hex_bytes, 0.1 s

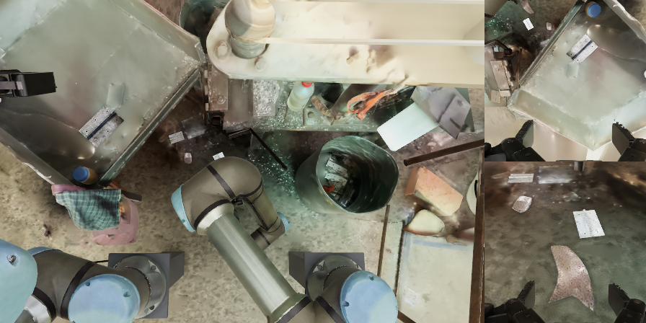R -59 1316 126, -19 76 62, 96 0 30, 83. L -323 446 212, -1 87 49, -100 0 -1, 88. Camera 1351, 2 98 19, 100 -2 0

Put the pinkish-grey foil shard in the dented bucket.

8037FD8578008008000CF800800800800800800000
